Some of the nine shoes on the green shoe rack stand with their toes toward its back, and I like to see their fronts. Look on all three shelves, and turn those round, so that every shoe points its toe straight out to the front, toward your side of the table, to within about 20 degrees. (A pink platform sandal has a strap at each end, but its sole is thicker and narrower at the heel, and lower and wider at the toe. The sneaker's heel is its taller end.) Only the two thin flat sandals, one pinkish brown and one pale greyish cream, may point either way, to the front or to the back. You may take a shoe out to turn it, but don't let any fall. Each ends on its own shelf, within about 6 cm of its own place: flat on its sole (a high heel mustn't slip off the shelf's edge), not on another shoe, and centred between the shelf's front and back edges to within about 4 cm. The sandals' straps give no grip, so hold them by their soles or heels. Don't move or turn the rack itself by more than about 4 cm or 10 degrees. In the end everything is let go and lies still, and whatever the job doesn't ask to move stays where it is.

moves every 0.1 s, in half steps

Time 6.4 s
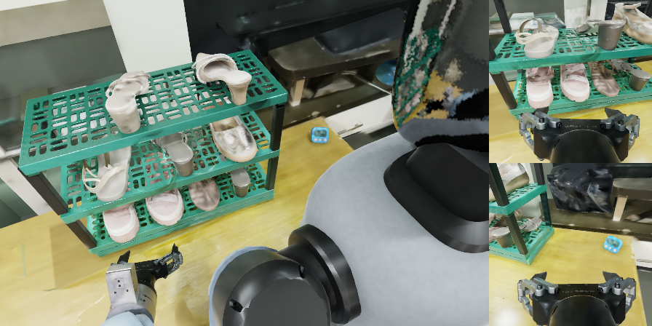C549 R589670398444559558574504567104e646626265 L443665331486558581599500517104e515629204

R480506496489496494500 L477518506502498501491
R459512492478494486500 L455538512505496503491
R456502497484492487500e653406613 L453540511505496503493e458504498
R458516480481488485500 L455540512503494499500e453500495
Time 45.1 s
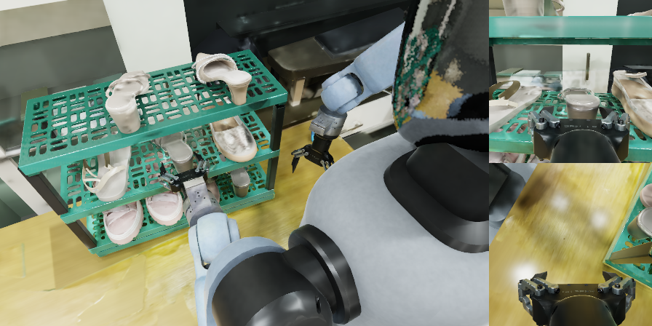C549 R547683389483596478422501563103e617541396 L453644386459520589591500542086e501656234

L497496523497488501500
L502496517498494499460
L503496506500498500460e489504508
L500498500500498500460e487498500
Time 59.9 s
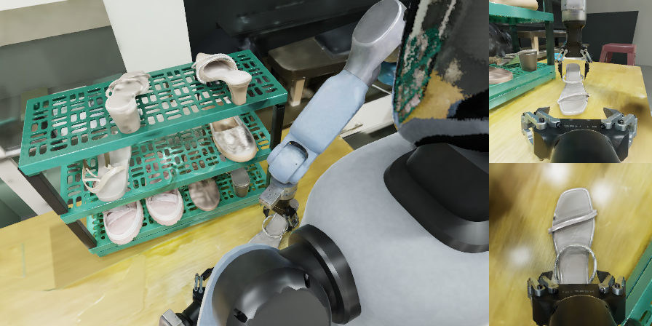C549 R525712369500600499423501563083e577570404 L492703327561531573577500436100e481629206

R507442508486500513500
R511430513484500512500
R527442521488500510500e550422491
R538452534492500507500e550426486
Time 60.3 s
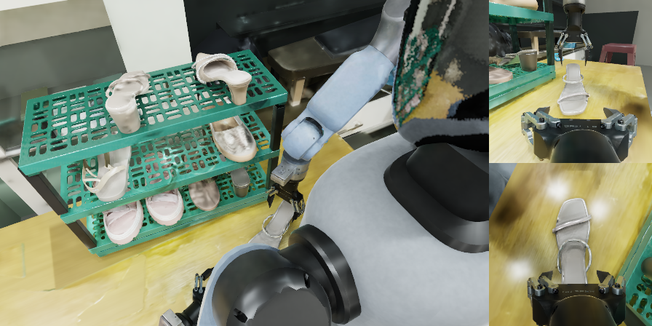C549 R528700373491599488422500563083e590557404 L492703327561531573577500436100e481629206

R549456544493500505500
R530474525494500503500
R530474525496502503500
R539466530494500503500
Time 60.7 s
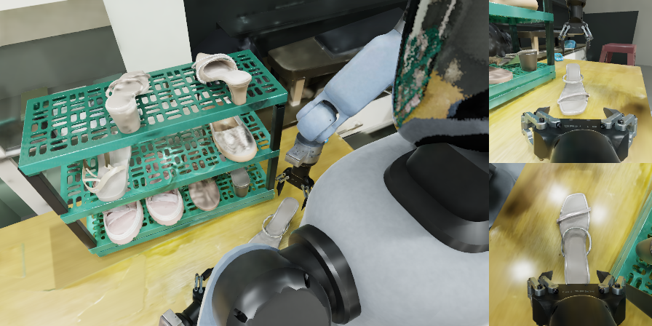C549 R535693379488598484422500563083e601549402 L492703327561531573577500436100e481629206

R543462539494502506500
R529474527 Le512504499
R525480520496500503500 Le512506499
R524480515
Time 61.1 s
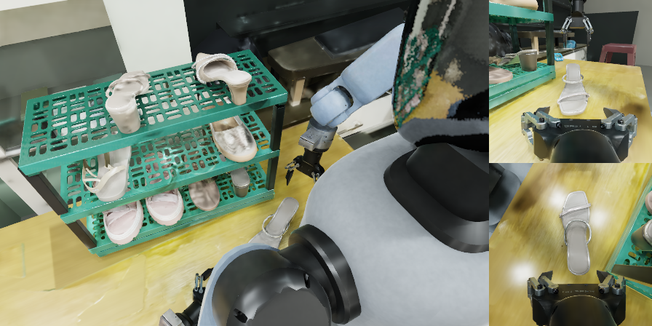C549 R542688384485597481422500563083e611545399 L492703327561531573577500436100e482630206

R523482521497502501500
R516486517496500503500
R512490516
R511492513
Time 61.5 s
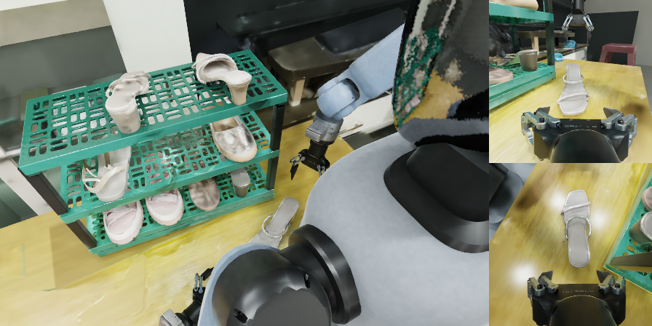C549 R545685387483596479422500563083e616543398 L492703327561531573577500436100e482630206

R509492509
R510492507497502501500
R509492509
R509494509
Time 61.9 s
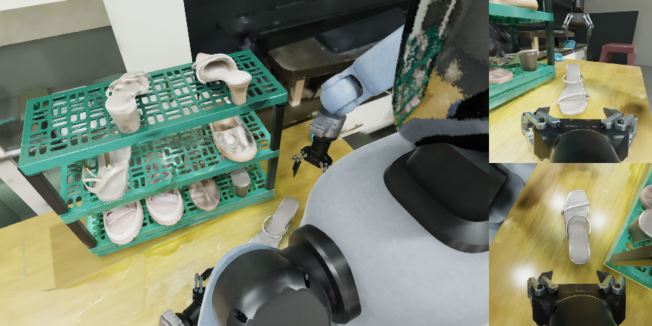C549 R546683389483596478423500563083e618543397 L492703327561531573577500436100e482630206

R507494508
R504496505
hold
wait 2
L517508523
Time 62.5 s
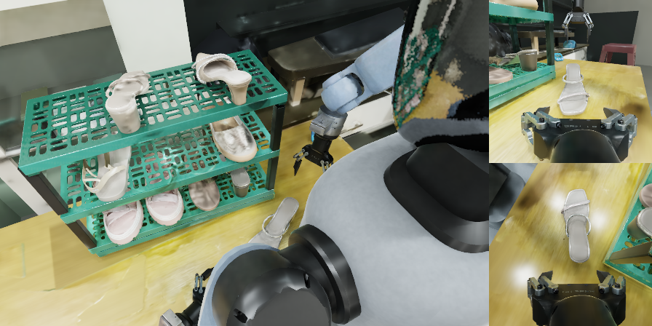C549 R547683389483596478423501563083e619542397 L492704328561531573577500436100e483631207

L535518546
L542518557
L544514557
L544514557
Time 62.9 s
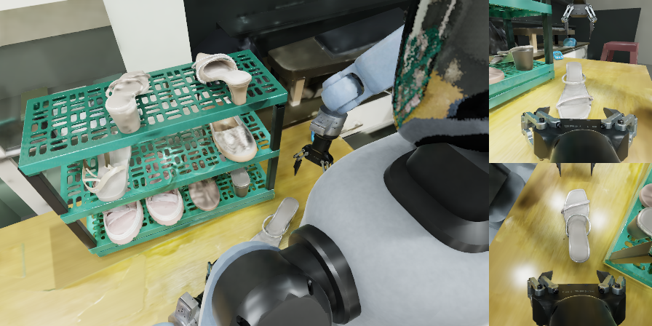C549 R547683389483596478423501564083e619542396 L499707337561532573577501436100e485637211

L547510557
L530504537
L530504537
L538508548
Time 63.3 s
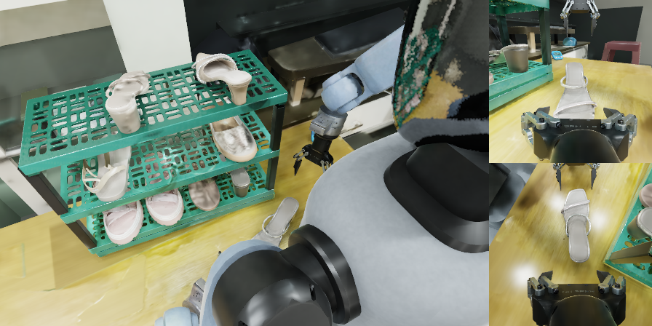C549 R547683389483596478423501564083e619542396 L507710347560532573577501436100e488643217

L549506560
L530502537
L529504536
L537512545
